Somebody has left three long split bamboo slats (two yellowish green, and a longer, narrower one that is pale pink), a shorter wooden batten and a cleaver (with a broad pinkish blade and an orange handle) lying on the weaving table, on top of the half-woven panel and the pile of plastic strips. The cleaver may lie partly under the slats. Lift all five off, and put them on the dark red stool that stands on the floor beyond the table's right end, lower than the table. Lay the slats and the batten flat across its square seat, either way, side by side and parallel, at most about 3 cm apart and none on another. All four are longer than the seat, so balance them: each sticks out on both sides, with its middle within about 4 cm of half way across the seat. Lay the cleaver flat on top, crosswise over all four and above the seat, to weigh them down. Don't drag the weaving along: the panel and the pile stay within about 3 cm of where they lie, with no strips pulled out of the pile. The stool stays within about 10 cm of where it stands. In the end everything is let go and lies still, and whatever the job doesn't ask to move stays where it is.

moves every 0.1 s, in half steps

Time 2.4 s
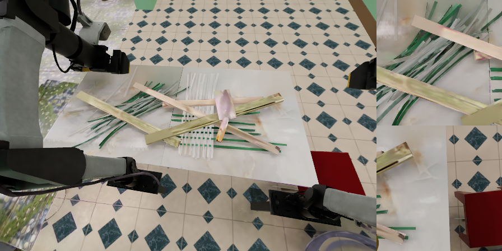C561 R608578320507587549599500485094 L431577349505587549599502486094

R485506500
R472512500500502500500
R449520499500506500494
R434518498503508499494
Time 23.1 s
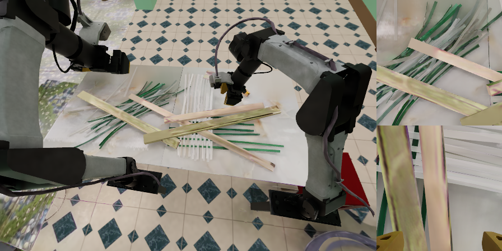C561 R525626352460591491489505599056 L431577349505587549599502486094

R484436487509494514494
R484436487509494516494
R484436487509494516500
R487436490509496514500
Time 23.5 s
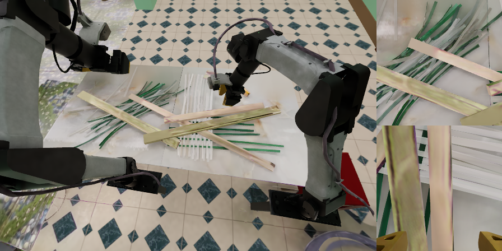C561 R524626351460591489484505599050 L431577349505587549599502486094

R490436494509500514500
R492436499509502514500
R494438500509502514500
R494438500509504514500
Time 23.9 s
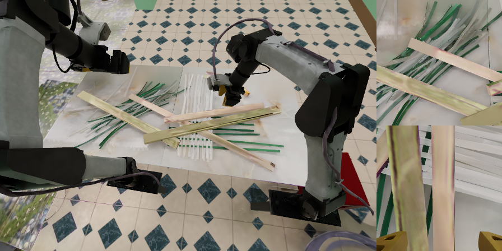C561 R523626350459591488482505598050 L431577349505587549599502486094

R494438500507504514500
R496446499506504511500
R497464503505504509500
R498482506502504505500
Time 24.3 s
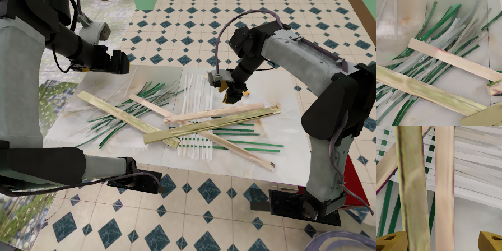C561 R522619349455589490482501598050 L431577349505587549599502486094

R500492506
R500496506
R500498506
R500498506
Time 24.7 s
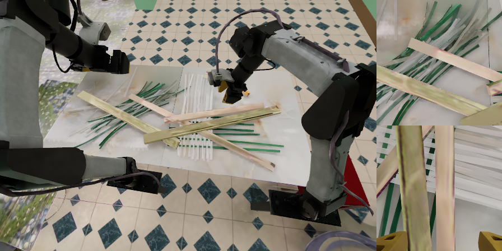C561 R522619349454588490483502598050 L431577349505587549599502486094

R500498506
R500498506
R500500504
R501504503
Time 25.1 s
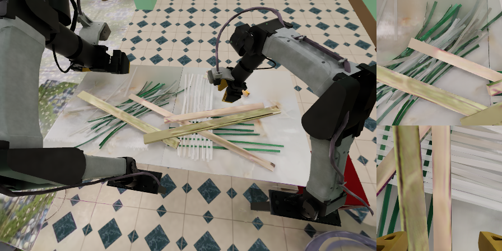C561 R522617349454588492483500599050 L431577349505587549599502486094

R502508501
R502506501
R502506501
R496516499501500498508
R492526499502500501508
R480552492502500501505
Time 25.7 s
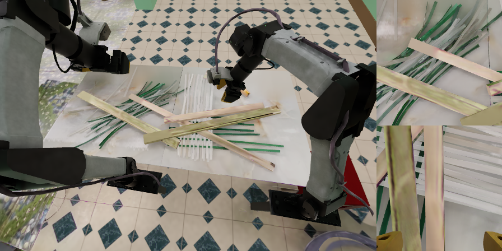C561 R521620352452588495483497599058 L431577349505587549599502486094

R471570482500500500500
R475550475
R471550469498498499500
R468552477501498503500
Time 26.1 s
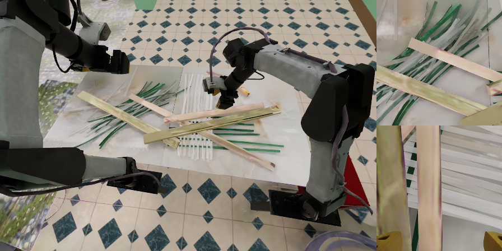C561 R516630352451587497484494598058 L431577349505587549599502486094

R471556476
R481556473494500498500
R487552478491500496500
R495552481490500494500
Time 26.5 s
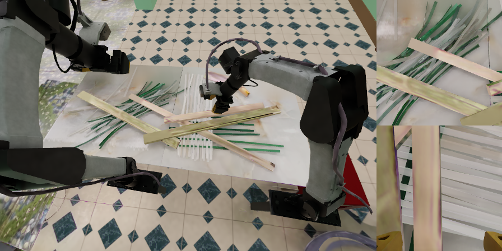C561 R513635351450586498484493598058 L431577349505587549599502486094

R497554481490498494500
R497562481488498493500
R497564480486498492500
R498564478486498492500
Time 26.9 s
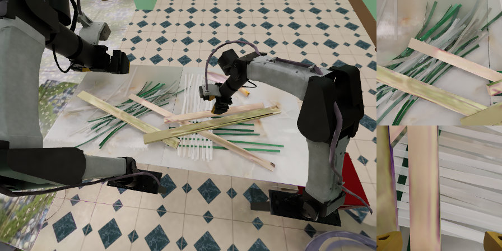C561 R513638351450587497484494599058 L431577349505587549599502486094

R497560480486498492500
R497556480488498493500
R497556480488498493500
R497546481490498494500
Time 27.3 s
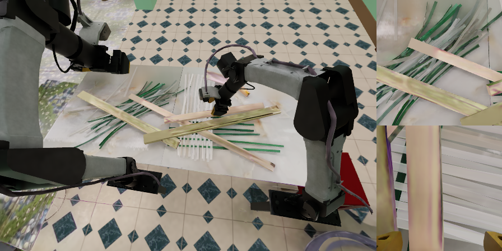C561 R513641351451587495485497599058 L431577349505587549599502486094

R497542481491498494500
R497538481491498494500
R497536481491496494500
R497536480491496494500
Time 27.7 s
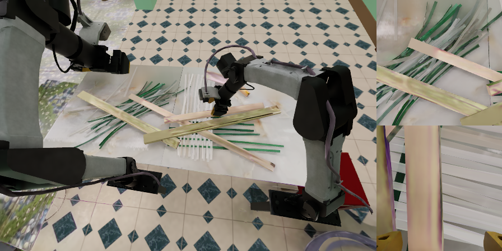C561 R513642351451587495485497599058 L431577349505587549599502486094

R497536481491496494500
R498530482493498495500
R501520487495498496500
R503512493
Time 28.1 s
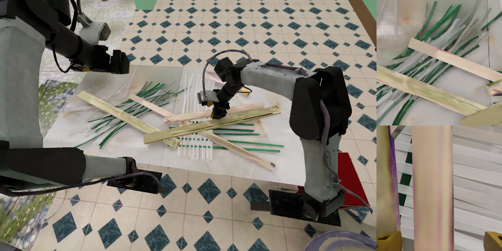C561 R512645349453588492483500599058 L431577349505587549599502486094

R503506497
R503504497
R503504499
hold
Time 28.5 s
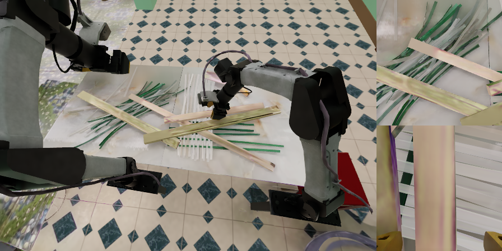C561 R512646349453588492483501599058 L431577349505587549599502486094

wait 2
R500504500
R500508500
R500508500500500500460
R500506500500500500460
R499502502502500501463
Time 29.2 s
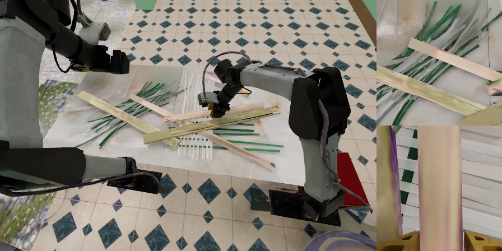C561 R513647348454588491483501599029 L431577349505587549599502486094

R499500502502500501472
R499500502502500501472
R499500502502500501472
R493460512510500506490
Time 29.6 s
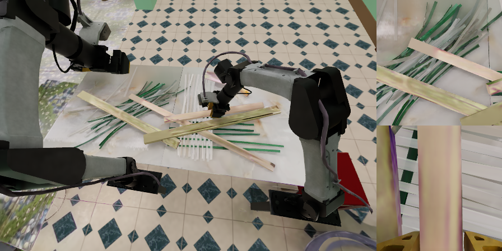C561 R512647348453588491483501599029 L431577349505587549599502486094

R489418522519500512490
R492400527519500507490
R493380534517500505490
R492382542514500501490
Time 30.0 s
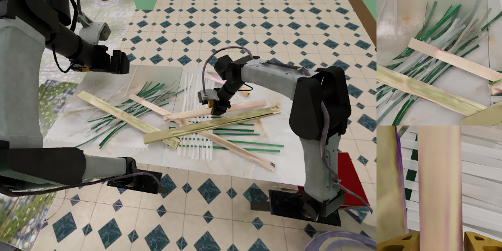C561 R513641349455589491484501599029 L431577349505587549599502486094

R487402549513500499490
R492438542508500497490
R497472535502500494490
R499482523
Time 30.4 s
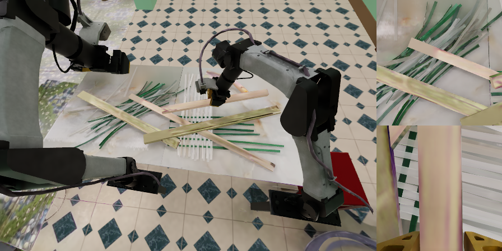C561 R512633354459591491484502599029 L431577349505587549599502486094

R498470527505498498490
R498454527505498498490
R495456528508498501490
R496468522511498504490
